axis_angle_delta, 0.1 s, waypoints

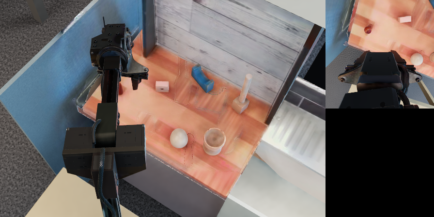R 291 219 133, 0 -1 -100, 43 -90 1, 39. Camera -17 -84 897, 36 24 -90, 56 -83 0

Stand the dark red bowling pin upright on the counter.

position: 2.4 4.0 -2.6; rotation: 0.04 -0.05 1.00 4.9; gripper: 3.8
